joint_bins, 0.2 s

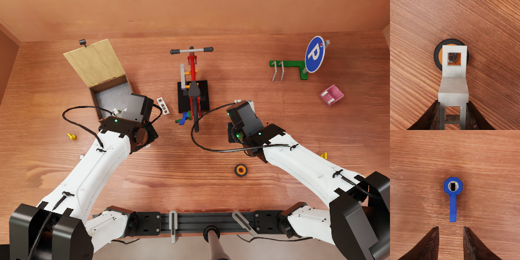R joints 31 88 45 -22 13 24, 309 -117 64, 48 1 -88, 4 -100 1, 22. L joints -15 82 50 -47 -10 -45, 268 212 91, 24 13 -96, 52 -85 1, 22. Camera 60 23 786, 32 2 -95, -1 -100 -2

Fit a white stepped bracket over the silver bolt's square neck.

128 128 128 128 128 128 62 128 128 127 129 128 128 44
